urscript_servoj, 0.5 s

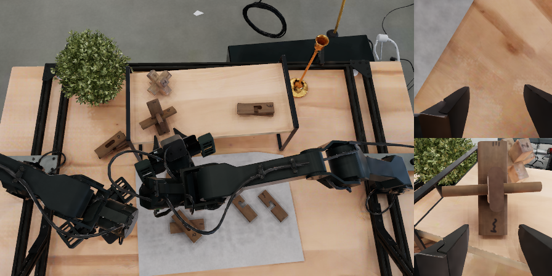R joints 8 138 121 -37 62 52, 83 109 170, 85 37 -37, 40 -92 -1, 42. L joints -21 81 51 -61 0 27, -85 262 77, 0 2 -100, -66 75 1, 45. Camera -201 26 926, 35 -2 -94, -2 -100 1
servoj([0.1420, 2.4043, 2.1041, -0.6425, 1.0872, 0.9114]) # right
rq_move(120) # right
servoj([-0.3731, 1.4111, 0.8881, -1.0611, 0.0063, 0.4686]) # left
rq_move(111) # left

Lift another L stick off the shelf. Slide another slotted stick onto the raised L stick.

servoj([0.1983, 2.3903, 2.1572, -0.8010, 1.1200, 1.0232]) # right
rq_move(118) # right
servoj([-0.3639, 1.4292, 0.9057, -1.0593, 0.0060, 0.4704]) # left
rq_move(107) # left
